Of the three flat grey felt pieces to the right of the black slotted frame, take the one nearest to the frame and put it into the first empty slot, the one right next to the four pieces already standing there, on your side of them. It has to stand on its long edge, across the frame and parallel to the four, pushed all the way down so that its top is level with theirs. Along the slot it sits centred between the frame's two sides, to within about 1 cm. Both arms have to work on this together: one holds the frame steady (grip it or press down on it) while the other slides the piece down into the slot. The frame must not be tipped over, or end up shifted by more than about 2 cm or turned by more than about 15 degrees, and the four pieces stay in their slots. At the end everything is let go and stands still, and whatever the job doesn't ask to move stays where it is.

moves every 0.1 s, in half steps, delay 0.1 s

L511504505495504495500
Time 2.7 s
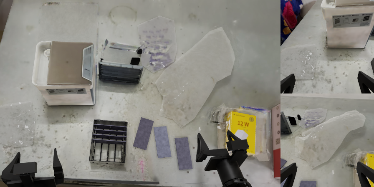C566 R578674296491535593599500510089e588666137 L454677280487536592599504512089e478666123

R500496504 L519506508491510491500
R500496504 L540508517486516484495
R500496504 L551508526482520480495
L559508531482520480493
L560506533482520484500
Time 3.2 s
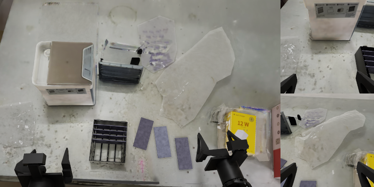C566 R578674296491535593599500510089e588666137 L464680283503548587600492501083e476668128

L542506523487514490500
L542506523491512493495
L552510522487512492495
L558516523485514490500e487512545
L563506530489512493494e488512547
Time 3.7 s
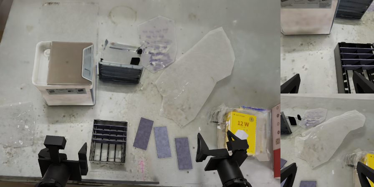C566 R578674296491535593599500510089e588666137 L481683288521560577597480489075e473672140

L557508529490510499494
L555512525490508501500
L560510523492506501496
L560510523492508503500
L543512525493506509500e424500559
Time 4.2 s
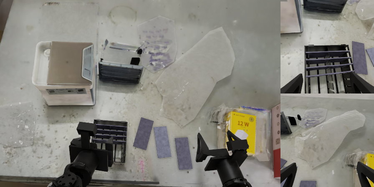C566 R578674296491535593599500510089e588666137 L497685293527565571596477484066e468674150

L545510528497504512495
L551508528497502512495
L564508524497502510500e489502559
L561506526499502512500
L549506528500498516500
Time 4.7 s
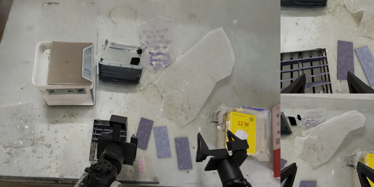C566 R578674296491535593599500510089e588666137 L515689297523571566597487480059e461674164

L549508524500496514500e518502549
L540502517501500506500
L530500516501500506500
L516500518501496510500
L522504515501496510500e502498532
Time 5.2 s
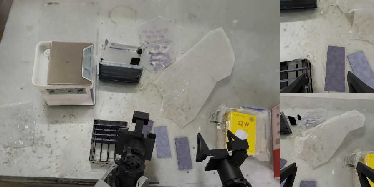C566 R578674296491535593599500510089e588666137 L523691301515573567598496482059e464675171

L529500510e496498530
L519500512502500504500
L498502514501496506500
L505504511501498506500
L513500508e502498514
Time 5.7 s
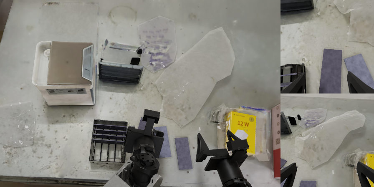C566 R578674296491535593599500510089e588666137 L528691302510574567599501483059e466675176

L513502508502498504500
L507502509
L501502506
L500500504
L496500503
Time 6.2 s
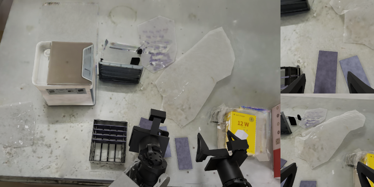C566 R578674296491535593599500510089e588666137 L532692302509574567599503483059e467675178

L494500503
L496500503
L496500502
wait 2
L496528502498502500500
L494552501
L488562501496502502500
L488548497
L496534500
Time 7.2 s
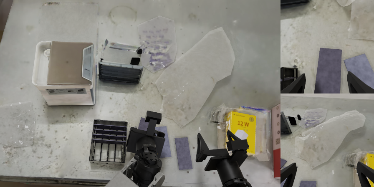C566 R578674296491535593599500510089e588666137 L529701303509575566598503483059e465674179

L500530500
L502526498e481496510
L502522498e481496510
L496518502
L496518502
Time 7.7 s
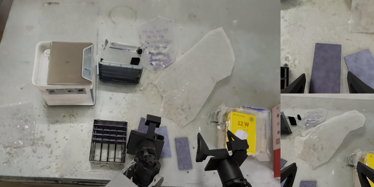C566 R578674296491535593599500510089e588666137 L531707303509574566598504482059e462674180

L498516500
L498510498
L498510498
L500512498
L500512498
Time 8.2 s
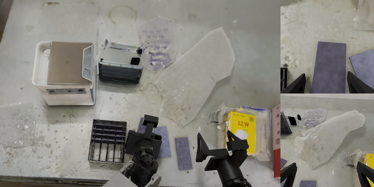C566 R578674296491535593599500510089e588666137 L530709303509574566599503483059e461674180

L500506498e489498507
L500504498e489498507
L498504500
L500504498
L500504498
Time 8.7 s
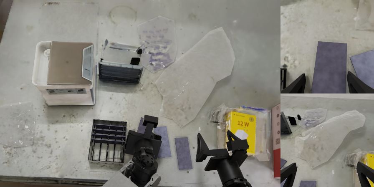C566 R578674296491535593599500510089e588666137 L530709304509574567598503483059e460674181

L500504498
L500504498
L500504498
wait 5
L500506498
L500504498500500502460
Re510500499 L500504498500500502460
Re510500499 L502502498500502500460
L500502500500502500460
L502502500500502500460
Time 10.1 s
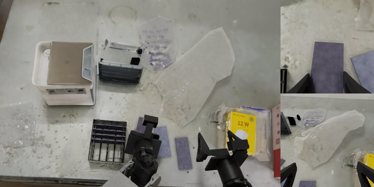C566 R578674296491535593600500510089e589666137 L530709304508574567598504483047e460674181

R492498497500498498500 L502498500
R484496498502498496500 L502494498498504498490
R466494496505494491490 L502484498499508494490
R454490494508488487490 L504474497497512490490
R442490493512480481483e552496500 L500462498495516487490e445484526
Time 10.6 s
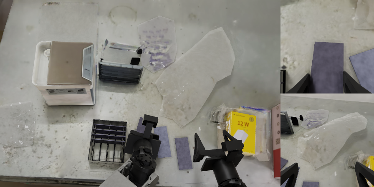C566 R571673296488533594599495514078e592666138 L530709303515575565598500478047e456672182

R441490491515474478489 L500454500495520487490e429478536
R445496491513470475486 L489446509497522488490
R453498492511470477492 L482446512497520490490
R458500495511468477488 L487454505493518489490
R462498495511468477493 L492458501491520489490e427462552
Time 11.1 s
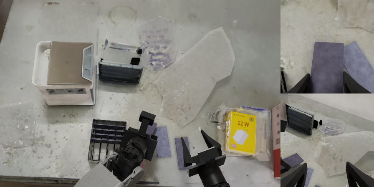C566 R559671293473526593591476534056e605664140 L530702301533577554592487462047e443668188

R468498498511468479489 L494460499491520489490e418452559
R468498498511468479493 L485456506491522489490e418446563
R470502498511466479490 L474456515493518491490
R474500499510466481494 L478460513493516491490
R480502502508466481491 L490468501491518491490e444448550
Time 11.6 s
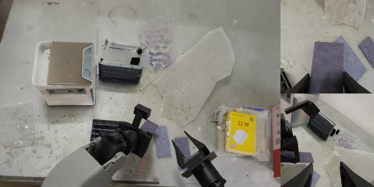C566 R549671292451525584572458555038e622662148 L528695300550577538582472449047e428659199

R480502500509466479495 L494470497489520491490e441440555
R480502500511466479492 L488472497489522491490e441436557
R482500502510466481495 L474462519493518491490
R484504502508466481493 L476462519493516493490
R486502502508466481500 L485472504489518493490e464442550
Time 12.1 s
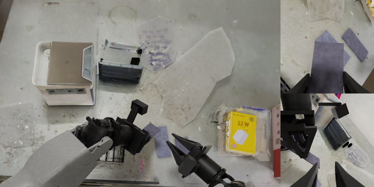C566 R543672291431529566542443570023e638658163 L526689298564575517567456440047e416646211

R488502503508466481500 L495476495489520493490e463436554
R488502503508466481500 L493474495487522490490e465434554
R490502503508466481500 L480464514491520491490
R491500505510468481500 L477460521493516491490
R497498508507482489500 L490476513496510498490e483450538
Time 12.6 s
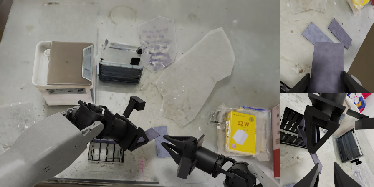C566 R539673289420537547513435574021e646655176 L525686294572570497553443437047e411636220

R497500506505482491500 L496488500496510498490e483448540
R492502499503476488500 L496484498493514495490
R492506497503478488500 L493474509495512495490
R499498510507480489500 L492476513497510496490e493452537
R497500508508474487500 L498478502495514493490e495444544
